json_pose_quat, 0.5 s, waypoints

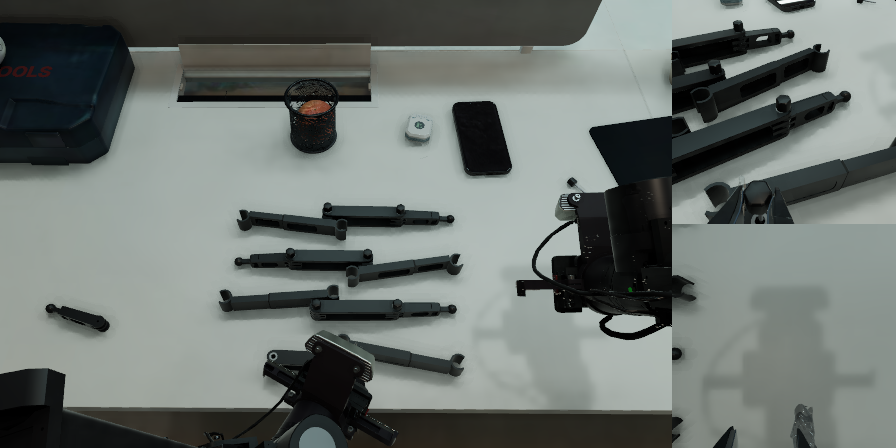R 288 -269 151, 42 3 -91, 6 -100 0, 23. L 211 -18 72, 83 -40 -38, -44 -90 0, 12. Camera 11 -12 724, 52 4 -85, 6 -100 -1
{"right": {"position": [0.288, -0.269, 0.151], "rotation": [0.007, -0.976, -0.031, -0.216], "gripper": 0.023}, "left": {"position": [0.211, -0.018, 0.072], "rotation": [0.125, 0.808, -0.186, 0.545], "gripper": 0.012}}

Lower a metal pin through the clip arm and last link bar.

{"right": {"position": [0.288, -0.270, 0.150], "rotation": [0.005, -0.976, -0.029, -0.216], "gripper": 0.025}, "left": {"position": [0.211, -0.017, 0.062], "rotation": [0.124, 0.808, -0.188, 0.545], "gripper": 0.000}}
